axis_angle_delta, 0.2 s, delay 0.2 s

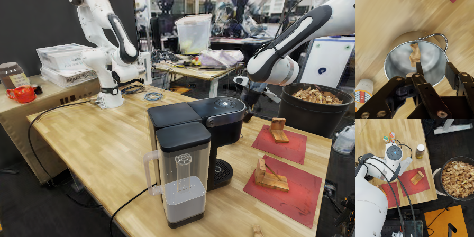R 654 -49 108, 13 22 -97, -80 60 2, 38. Camera 264 598 542, 69 -52 -50, -61 -79 -2

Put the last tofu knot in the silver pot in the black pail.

position: 3.6 1.5 -3.9; rotation: -0.01 -0.52 0.86 5.9; gripper: 3.8
